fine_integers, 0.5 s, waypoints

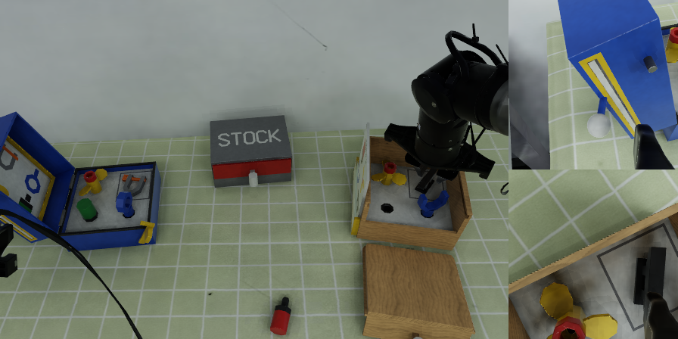R 458 -217 85, 26 -24 -94, -60 -80 3, 20. L 334 392 133, 84 -5 -55, -12 -99 -8, 29. Camera 24 42 581, 67 2 -74, -1 -100 -4
45756,-21709,8457,28043,-9354,4873,1992,33405,39177,13345,-27403,2216,-14889,2934

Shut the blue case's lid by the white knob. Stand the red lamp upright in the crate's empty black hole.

39584,-16700,12400,27895,1094,3652,1934,32941,43567,13578,-27746,1870,-16071,2990
